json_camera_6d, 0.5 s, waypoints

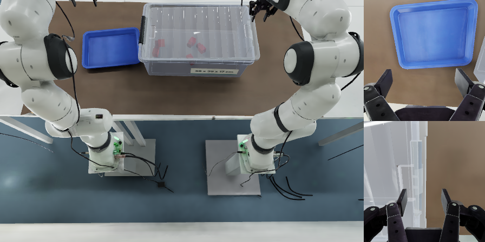R 383 -508 1084, 0 38 92, 100 1 0, 56. L -440 -531 999, -4 36 93, 100 -4 5, 89. Camera 1070, 1 -36 -93
{"right": {"position": [0.383, -0.508, 1.084], "rotation": [0.007, -0.924, 0.383, 1.000, 0.007, -0.002], "gripper": 0.056}, "left": {"position": [-0.440, -0.531, 0.999], "rotation": [-0.056, -0.931, 0.361, 0.998, -0.039, 0.055], "gripper": 0.089}}

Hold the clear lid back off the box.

{"right": {"position": [0.378, -0.488, 1.106], "rotation": [0.006, -0.934, 0.357, 1.000, 0.009, 0.007], "gripper": 0.056}, "left": {"position": [-0.440, -0.531, 0.999], "rotation": [-0.056, -0.931, 0.361, 0.998, -0.039, 0.055], "gripper": 0.089}}
